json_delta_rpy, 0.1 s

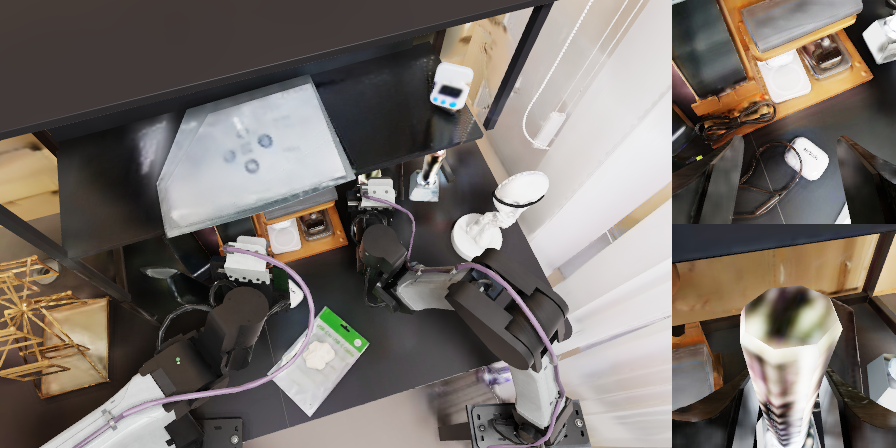R 448 -46 135, 100 -4 5, -4 -100 1, 39. L 259 153 187, 92 -14 -36, -16 -99 -1, 65. Camera -14 28 907, 44 -1 -90, -4 -100 -2

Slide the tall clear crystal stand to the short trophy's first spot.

{"right": {"position": {"x": -0.2, "y": -0.3, "z": -1.7}, "rotation": {"roll": -0.2, "pitch": 0.2, "yaw": 0.1}, "grip": 0.00}}
